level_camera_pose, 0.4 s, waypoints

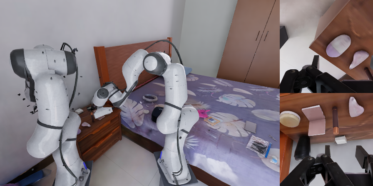R -373 596 897, -44 70 56, -78 0 -62, 50. L -605 623 829, 18 98 1, -7 0 100, 89. Camera 794, 0 45 89, 100 0 0
R407649474456570556422500438050 L349656457518598501493500600089

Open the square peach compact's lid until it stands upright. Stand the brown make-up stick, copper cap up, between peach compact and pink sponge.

R407648474456571555422499438050
